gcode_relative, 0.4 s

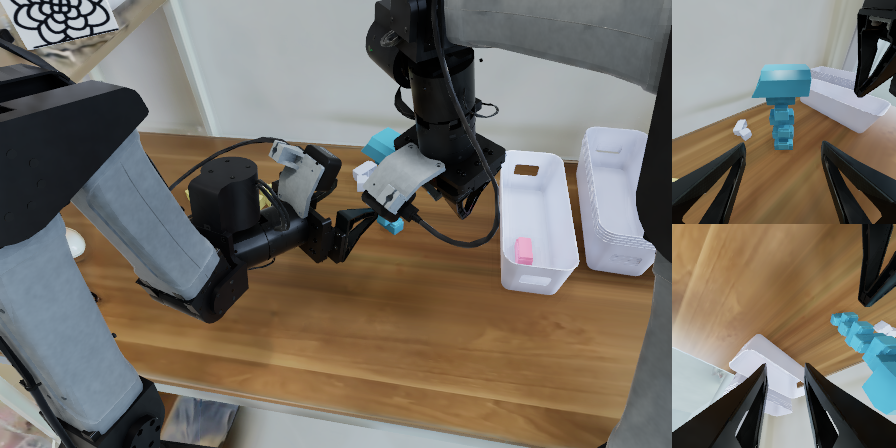R 304 -75 149, 11 -16 -98, 72 69 -3, 40. L 338 53 109, 73 -65 -22, -66 -75 0, 80. Camera -109 -23 539, 68 15 -72, 14 -99 -7

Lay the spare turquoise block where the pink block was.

T1 G91 G1 X0.0 Y0.0 Z0.0 A0.0 B0.0 C0.0 S40.3
T2 G91 G1 X-0.2 Y0.1 Z-0.3 A0.0 B0.0 C0.0 S80.4
